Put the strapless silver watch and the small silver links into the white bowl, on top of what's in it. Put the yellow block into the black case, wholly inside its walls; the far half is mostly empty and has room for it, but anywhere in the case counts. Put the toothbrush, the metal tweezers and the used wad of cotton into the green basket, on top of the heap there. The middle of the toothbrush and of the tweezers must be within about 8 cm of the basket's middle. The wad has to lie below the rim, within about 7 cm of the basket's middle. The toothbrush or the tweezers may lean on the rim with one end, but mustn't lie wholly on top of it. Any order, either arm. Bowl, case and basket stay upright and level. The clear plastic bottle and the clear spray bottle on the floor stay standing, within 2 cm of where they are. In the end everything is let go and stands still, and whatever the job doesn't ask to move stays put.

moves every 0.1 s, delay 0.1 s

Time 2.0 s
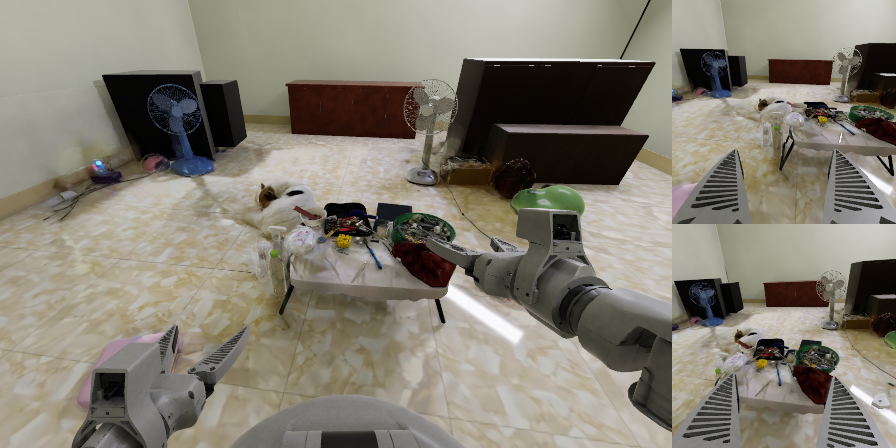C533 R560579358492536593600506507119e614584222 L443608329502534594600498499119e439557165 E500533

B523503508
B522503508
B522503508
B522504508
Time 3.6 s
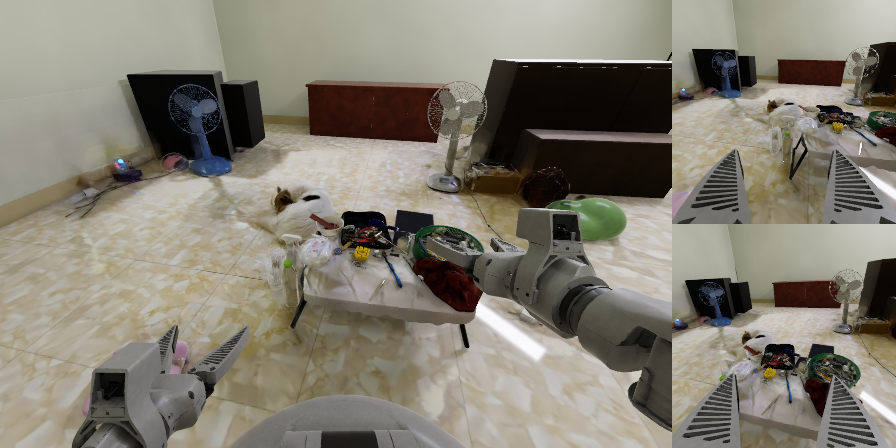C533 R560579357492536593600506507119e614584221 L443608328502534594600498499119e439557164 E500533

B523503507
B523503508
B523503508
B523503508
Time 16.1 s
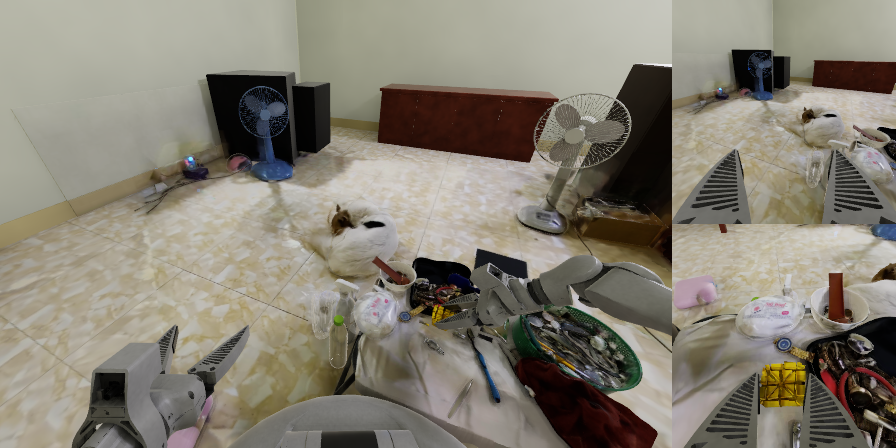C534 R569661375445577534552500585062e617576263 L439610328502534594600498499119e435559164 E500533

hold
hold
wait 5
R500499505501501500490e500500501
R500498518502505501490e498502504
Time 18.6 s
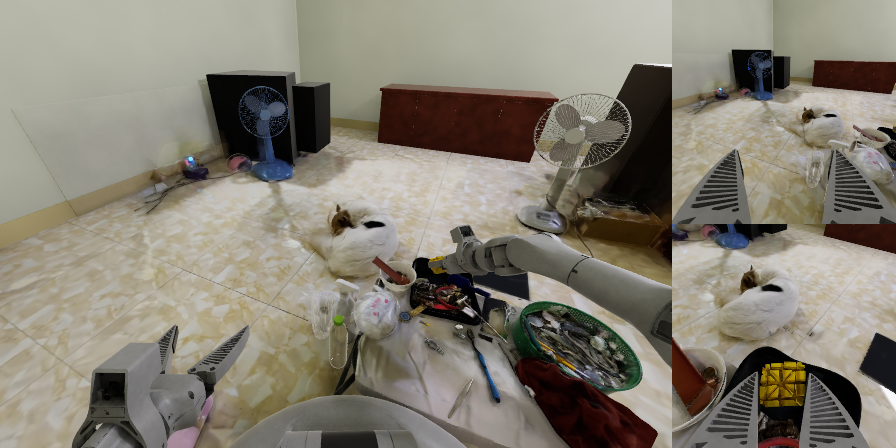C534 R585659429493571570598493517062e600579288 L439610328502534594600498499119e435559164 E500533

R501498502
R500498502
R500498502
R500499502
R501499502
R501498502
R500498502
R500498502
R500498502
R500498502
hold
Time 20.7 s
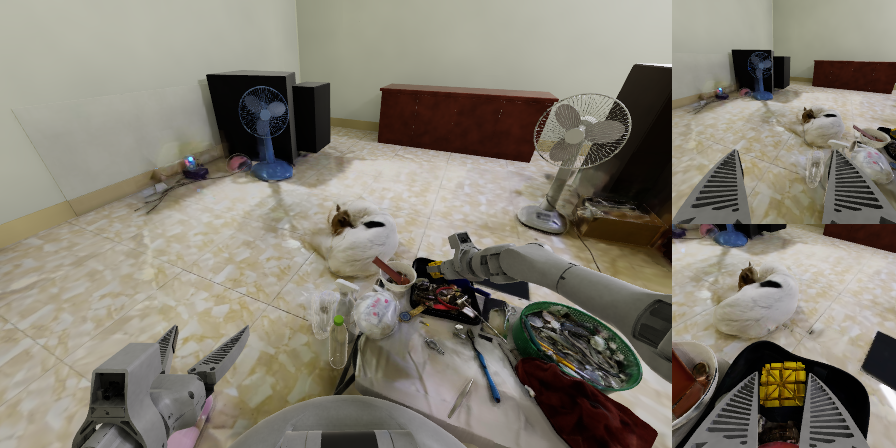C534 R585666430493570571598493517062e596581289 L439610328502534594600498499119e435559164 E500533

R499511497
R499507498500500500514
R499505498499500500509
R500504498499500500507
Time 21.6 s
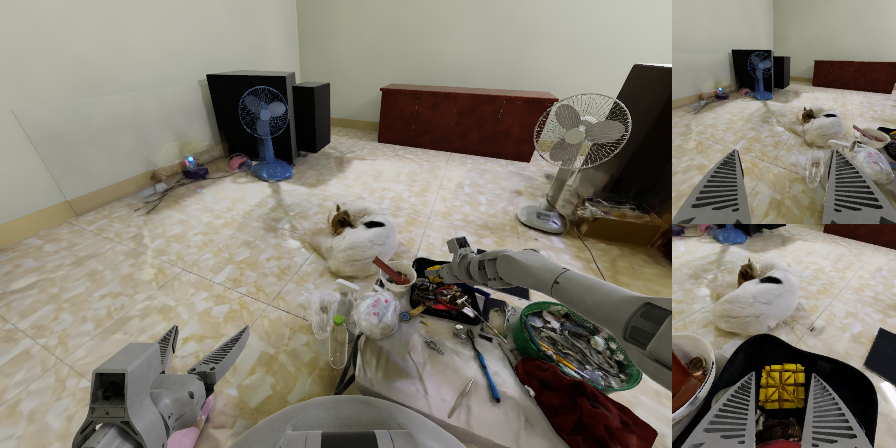C534 R585669430493571570598493517070e595582290 L439610328502534594600498499119e435559164 E500533

R500485497
R501485497
R501486497499499500500
R501491497
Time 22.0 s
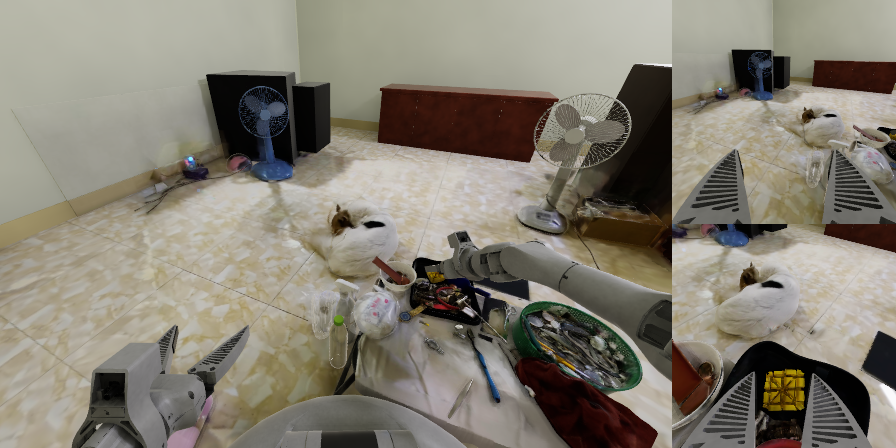C534 R584664429493571570598492518070e598580289 L439610328502534594600498499119e435559164 E500533

R500489497499500500467
R499486496499500500467
R499483496499499500485
R500484496499499500505
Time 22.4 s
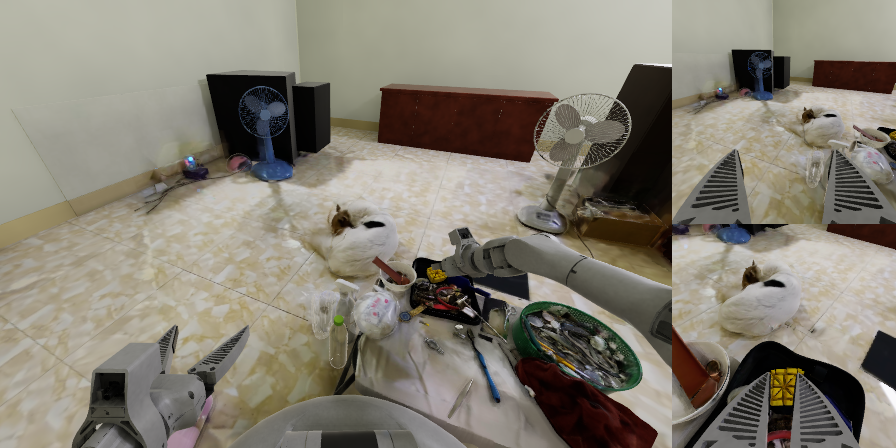C534 R583660427492573568598493519033e600578288 L439610328502534594600498499119e435559164 E500533

R500484496499499500500
R500484495499499500500
R500483495499499499500
R500489497
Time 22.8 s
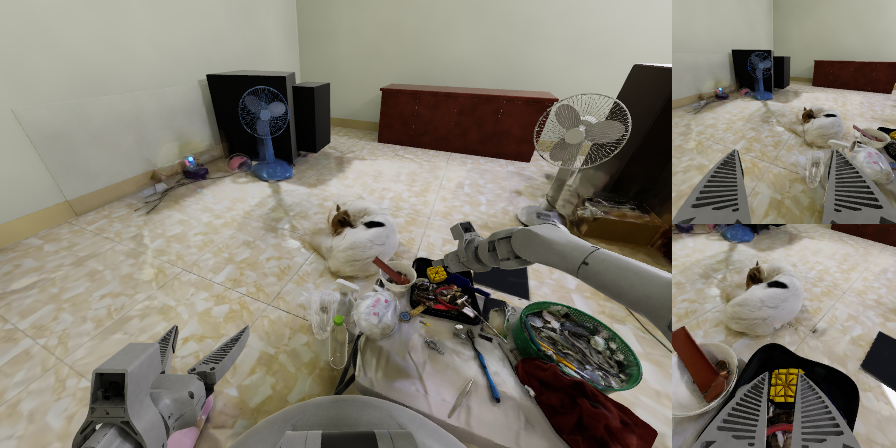C534 R583655425491574567597492521035e603576288 L439610328502534594600498499119e435559164 E500533

R500494500
R501497501
R501497501
R501498501
hold
R500498501
R500498501
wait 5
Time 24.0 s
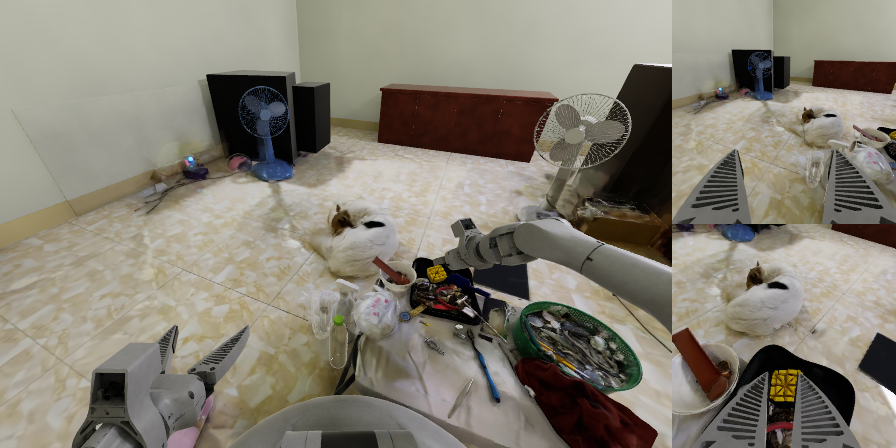C534 R583653424492574567597492521035e604575288 L439610328502534594600498499119e435559164 E500533

hold
R495501496499498500500e501498500
R482506485496494499500e504493501
R467514468491489497500e508487502
R460519451487485495500e512481502
R463521435485484494500e515477501
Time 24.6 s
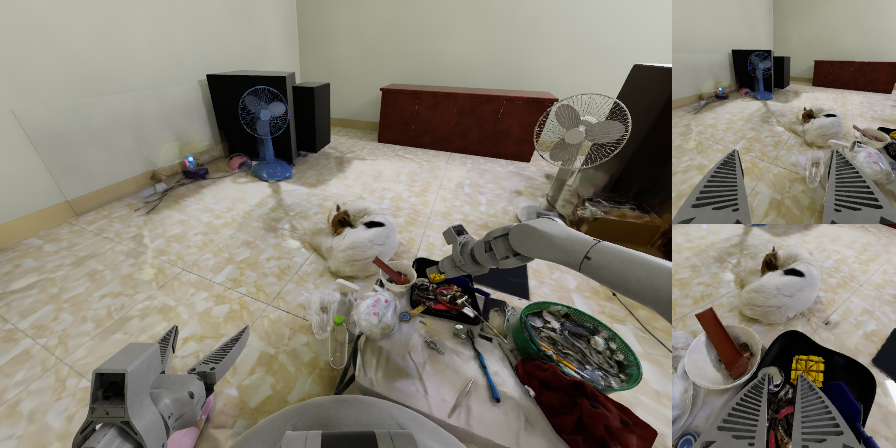C534 R574658414487580558594492532035e606572288 L439610328502534594600498499119e435559164 E500533

R472523422483484494500e516476498
R484523416482486494500e516476496
R493519418483488495500e514479495
R499512432486491497500e512483494
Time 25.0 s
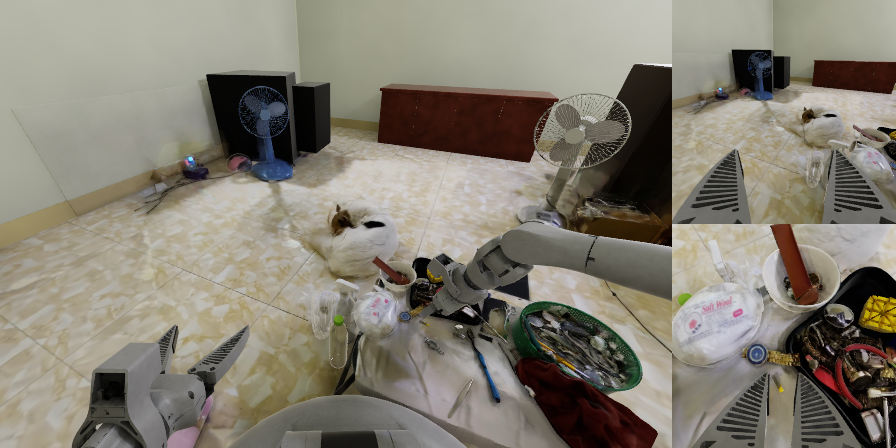C534 R564670380484593532585496553035e612564287 L439610328502534594600498499119e435559164 E500533

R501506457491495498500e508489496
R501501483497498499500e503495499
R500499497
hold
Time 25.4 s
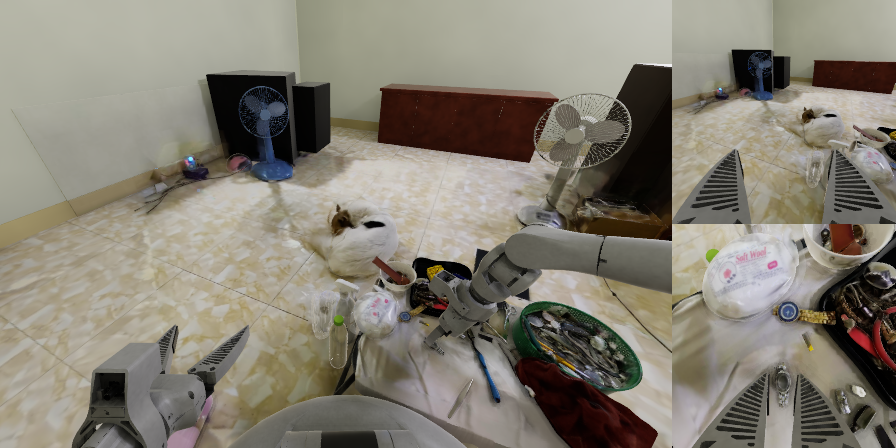C534 R563673365485597521581500559035e615560286 L439610328502534594600498499119e435559164 E500533

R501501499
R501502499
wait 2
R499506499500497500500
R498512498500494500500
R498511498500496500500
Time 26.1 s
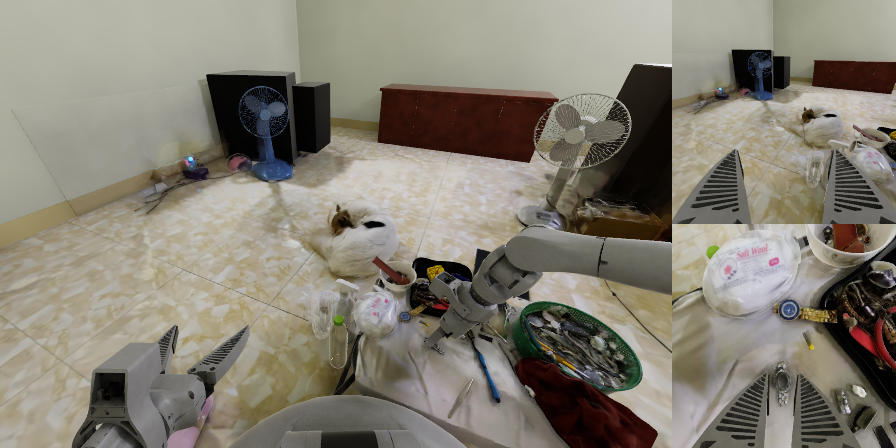C534 R564674365484597521579500561035e615560285 L439610328502534594600498499119e435559164 E500533

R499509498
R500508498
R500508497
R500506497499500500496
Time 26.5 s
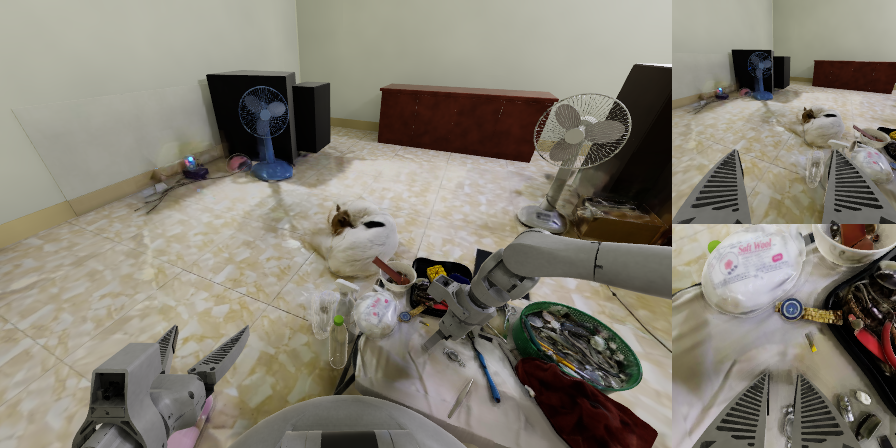C534 R563676365484596521578499563035e614561286 L439610328502534594600498499119e435559164 E500533

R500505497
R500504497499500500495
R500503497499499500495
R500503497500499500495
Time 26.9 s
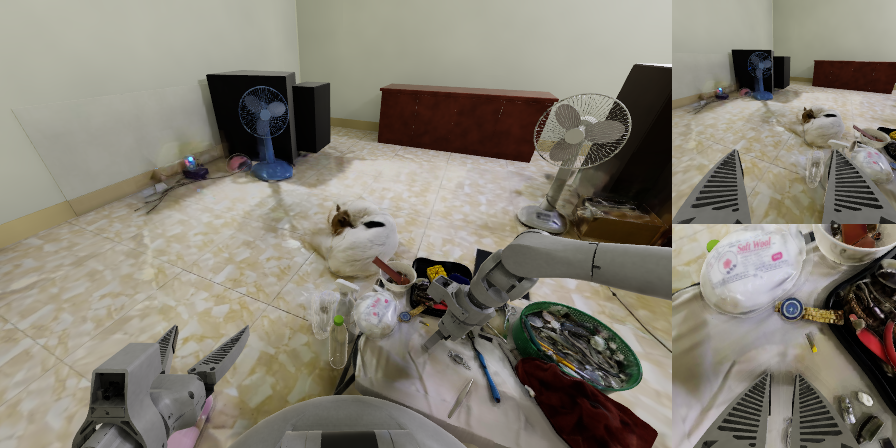C534 R563677365484597520578500562029e614561286 L439610328502534594600498499119e435559164 E500533

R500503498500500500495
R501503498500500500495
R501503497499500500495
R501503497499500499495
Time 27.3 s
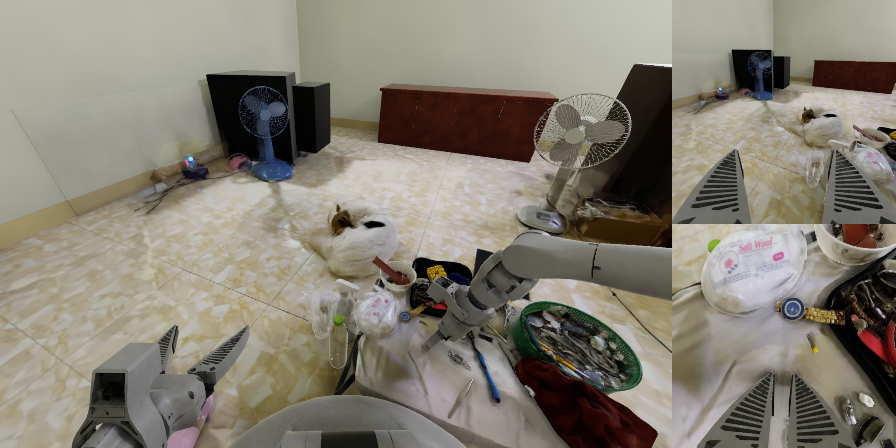C534 R563677365483596520578500563021e614561286 L439610328502534594600498499119e435559164 E500533

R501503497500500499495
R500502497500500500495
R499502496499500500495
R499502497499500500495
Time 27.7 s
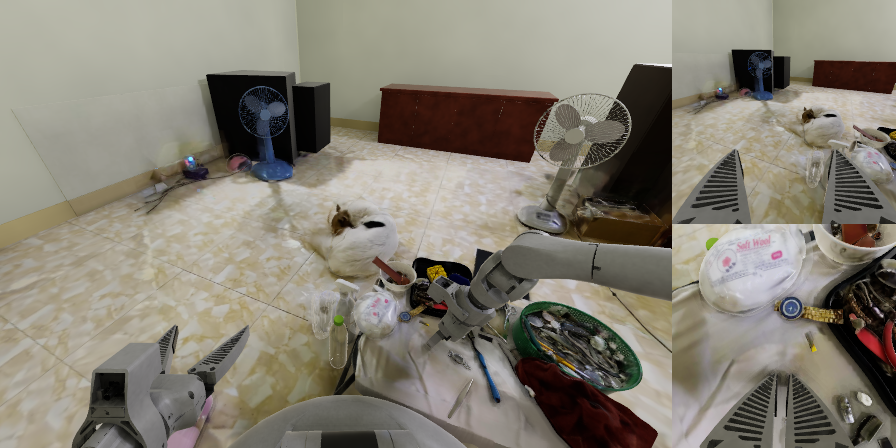C534 R564677365484597521578499563012e614561286 L439610328502534594600498499119e435559164 E500533

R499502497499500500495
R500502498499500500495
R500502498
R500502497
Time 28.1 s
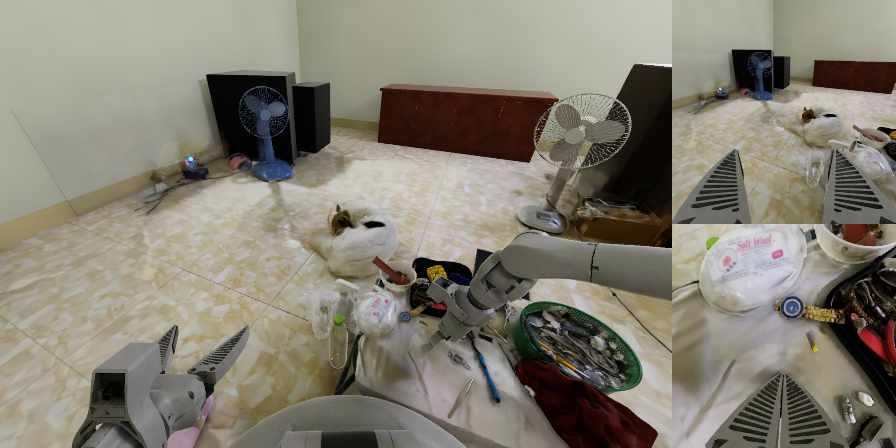C534 R563677365484597520578500563000e614561286 L439610328502534594600498499119e435559164 E500533

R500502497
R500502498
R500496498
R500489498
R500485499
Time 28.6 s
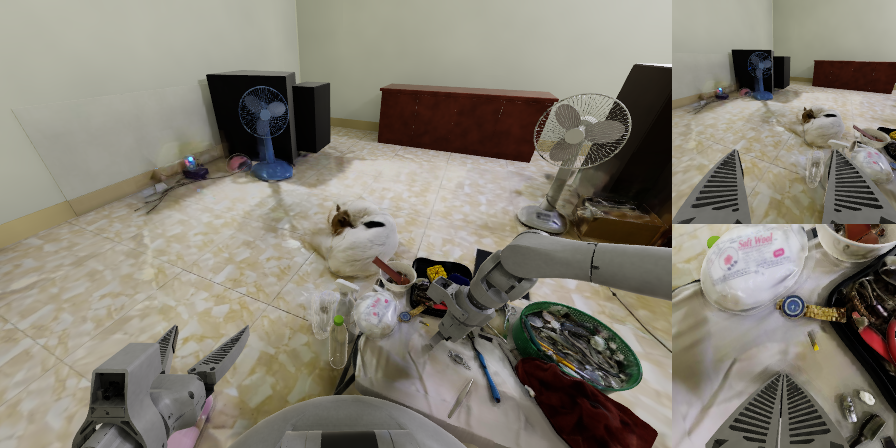C534 R563677364484597519578500563000e614561286 L439610328502534594600498499119e435559164 E500533

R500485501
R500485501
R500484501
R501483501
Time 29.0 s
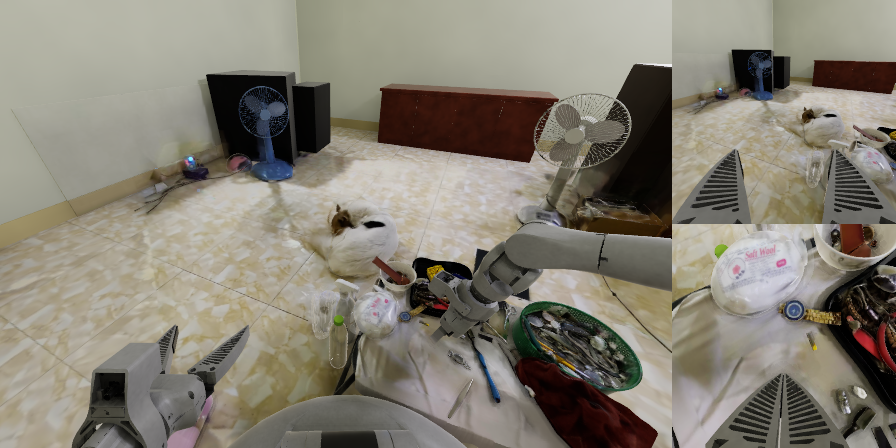C534 R563671364484597519578500563000e615558286 L439610328502534594600498499119e435559164 E500533

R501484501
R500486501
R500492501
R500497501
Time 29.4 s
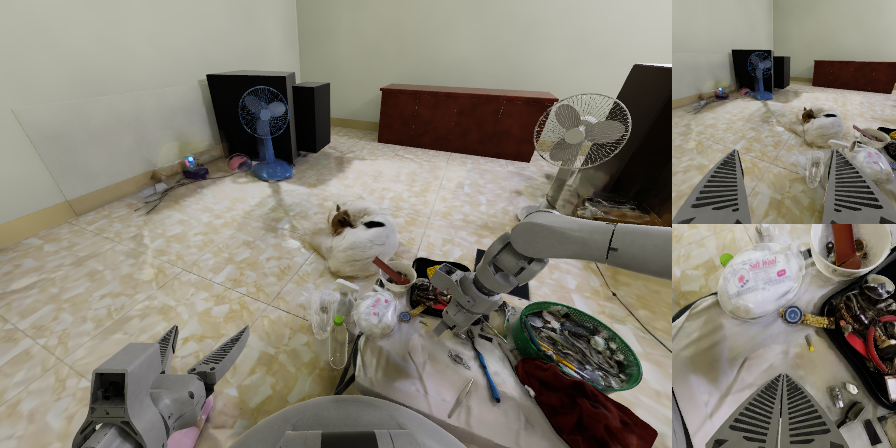C534 R563666364484597519578500563000e616556286 L439610328502534594600498499119e435559164 E500533

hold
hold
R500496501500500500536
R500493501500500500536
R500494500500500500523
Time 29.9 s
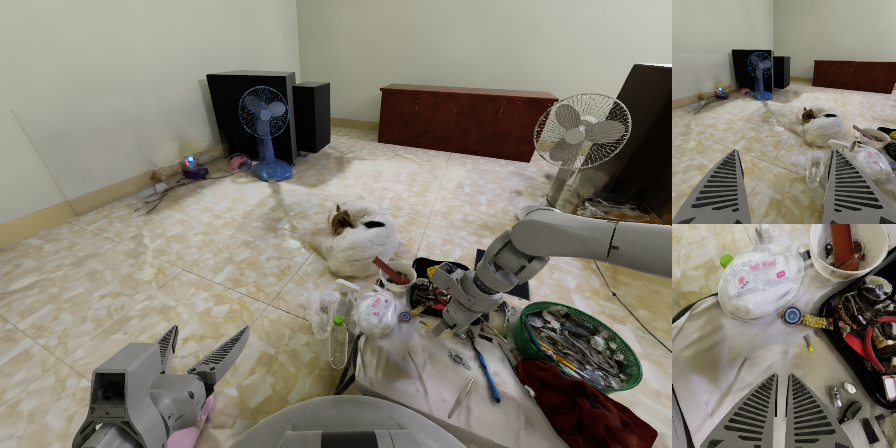C534 R563665364484597519578500563023e616556286 L439610328502534594600498499119e435559164 E500533

R500497500
hold
hold
R499501499e501499499
R498505494498500500500e500496502
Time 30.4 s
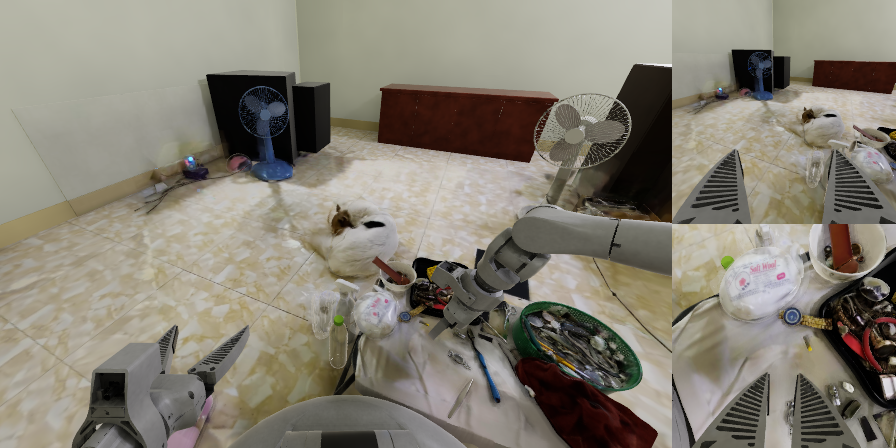C534 R563664364484597519578500563035e616555286 L439610328502534594600498499119e435559164 E500533

R499511488496500500500e499492506
R503512489496500499500e498487509
R509511491495501498500e498483511
R517508494496502496500e497480512
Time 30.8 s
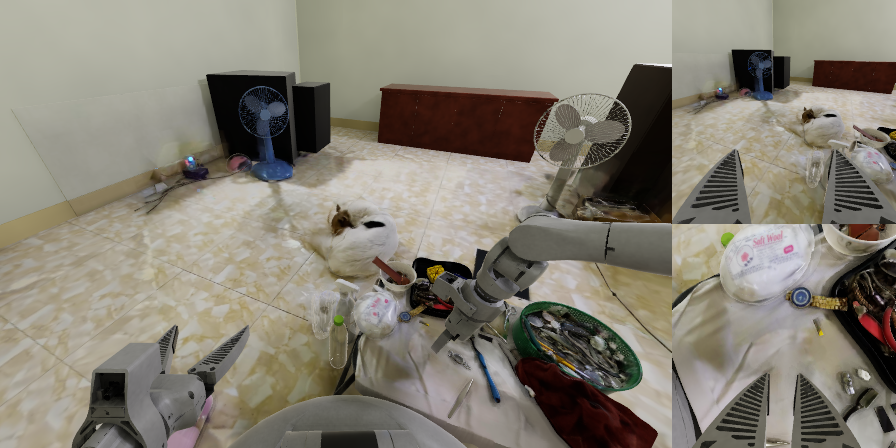C534 R565670357486598512578503562035e616552288 L439610328502534594600498499119e435559164 E500533

R524504497497502495500e498479511
R527501500498502495500e499479508
R525499503499503496500e499482506
R516497505500502497500e500487504
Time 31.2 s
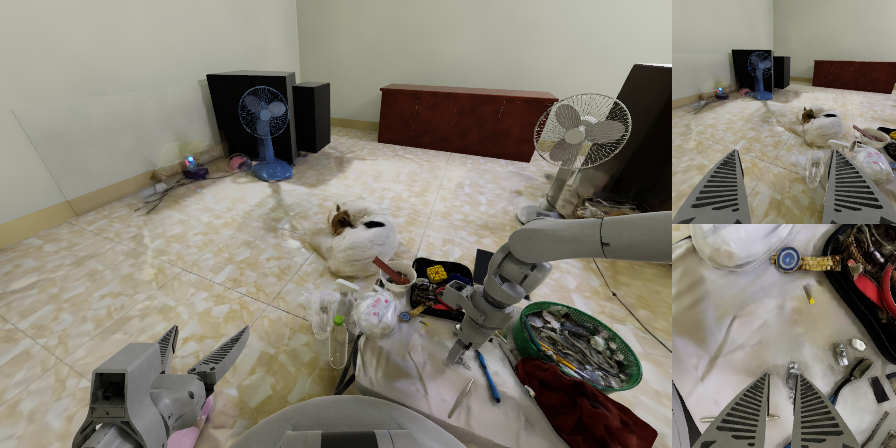C534 R576674352494600506580502560035e615545291 L439610328502534594600498499119e435559164 E500533

R506496506e500494502
R501498503
hold
hold
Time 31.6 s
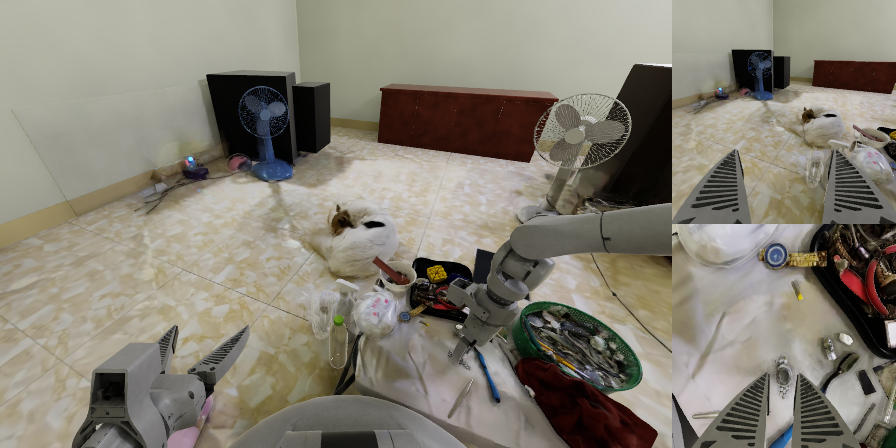C534 R578673353495600506581500559035e615543292 L439610328502534594600498499119e435559164 E500533

hold
R499505501501496500500
R497510501500493500500
R496510498499494501500
R499509497
R501509497
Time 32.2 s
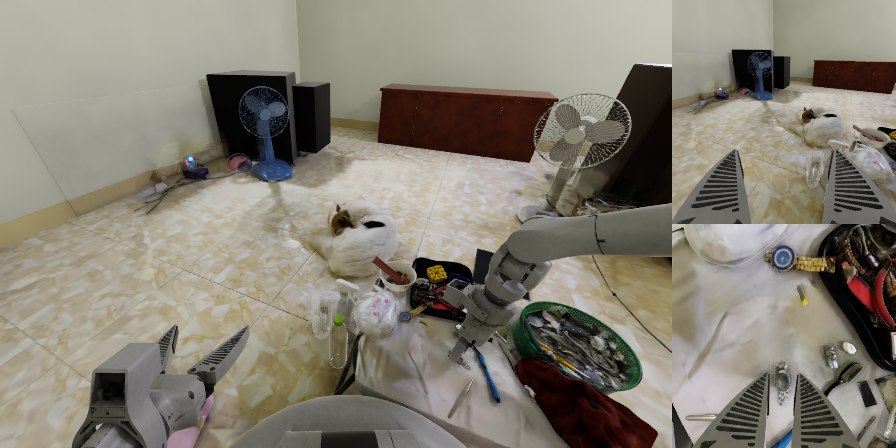C534 R577675355494600507577500564035e614543293 L439610328502534594600498499119e435559164 E500533

R500509497
R500508496
R501506496500500499496
R501505497
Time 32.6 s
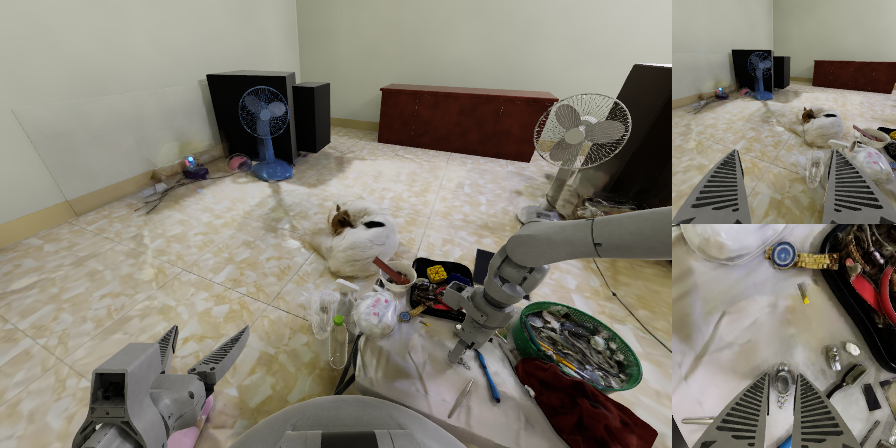C534 R577677355494600507577500564034e614544293 L439610328502534594600498499119e435559164 E500533

R499504496499500500495
R499503496499500501495
R499503497499500501495
R500503497500500500495
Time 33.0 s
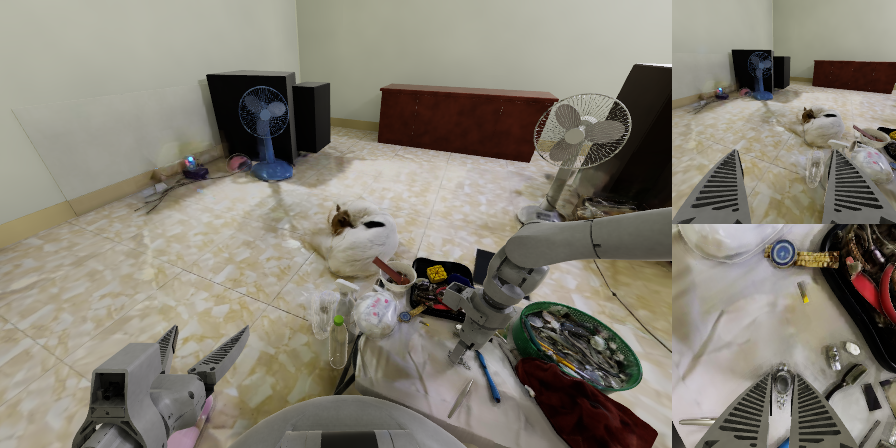C534 R577677355494600507577500564026e614544293 L439610328502534594600498499119e435559164 E500533

R501503497500500500495
R500503496499500500495
R500503496499500500495
R500503497499499500495
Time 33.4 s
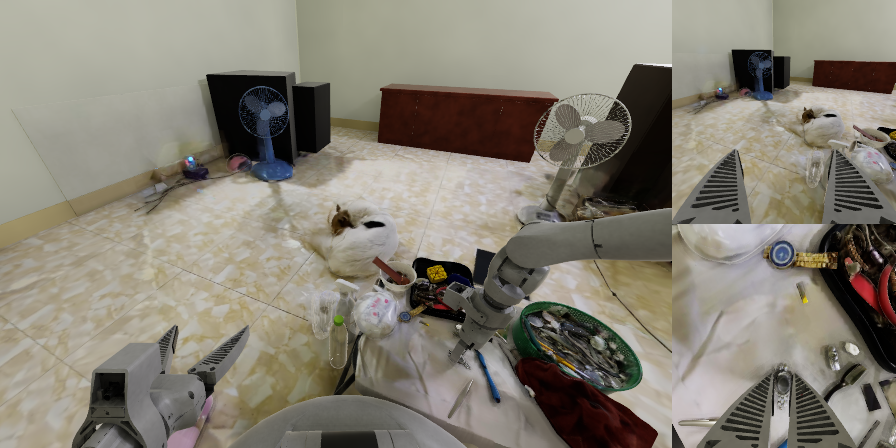C534 R577677355494600507577500564022e614544293 L439610328502534594600498499119e435559164 E500533

R500503496499499500495
R500497498500500500509
R500491500
R499487502
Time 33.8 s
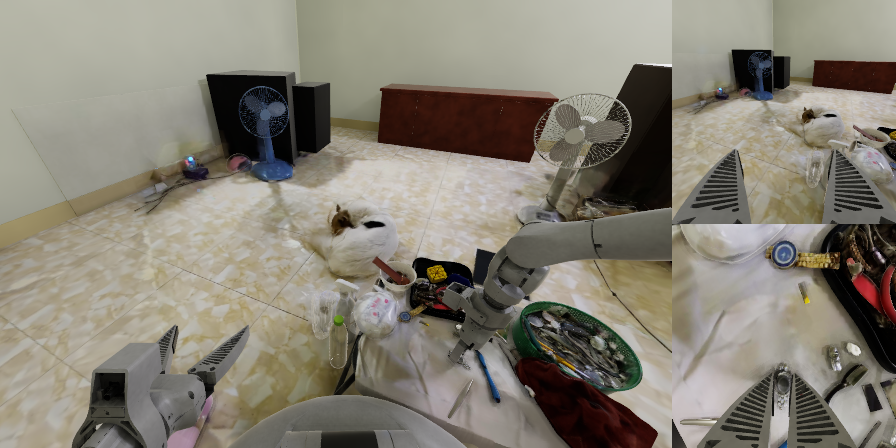C534 R577677355494600507577500564021e614544293 L439610328502534594600498499119e435559164 E500533

R498486503
R497485504
R498489503
R499494502
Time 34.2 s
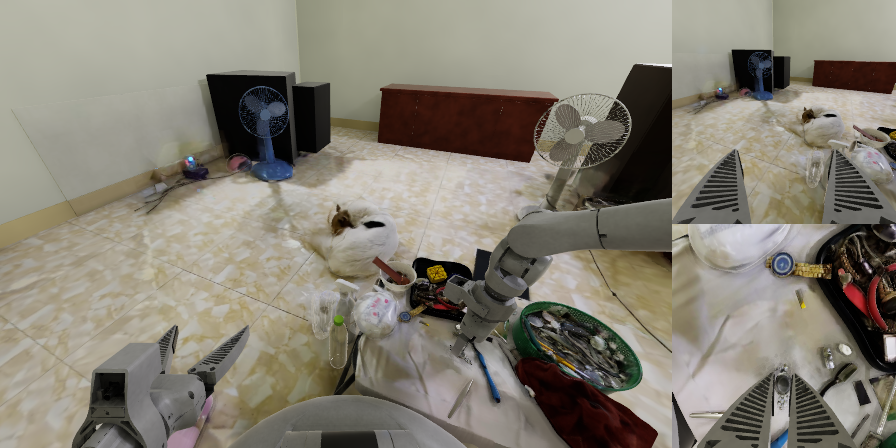C534 R577672356495600507577500564021e614542293 L439610328502534594600498499119e435559164 E500533

R499498499
hold
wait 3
R496499509501501500500e496500505
R488496535505503501500e490501513
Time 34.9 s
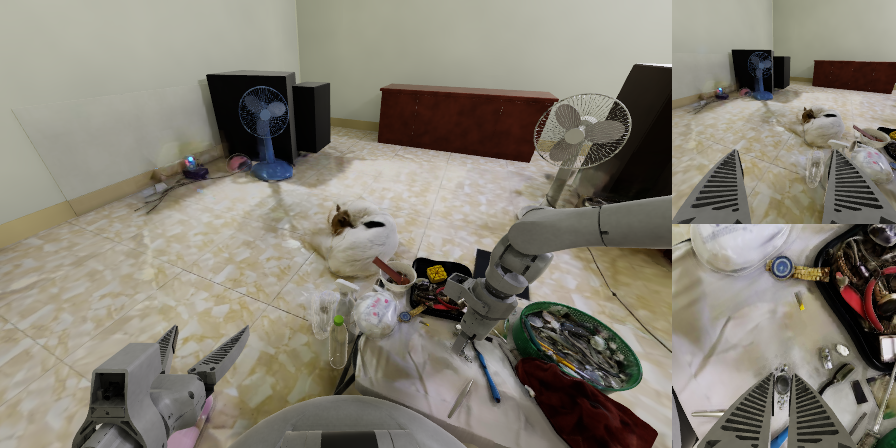C534 R577671356494600507577500564021e614541294 L439610328502534594600498499119e435559164 E500533

R478490569511505503500e481503522
R467485592516507505500e474506527
R459479603518509506500e468508529
R454473603519510508500e465510529
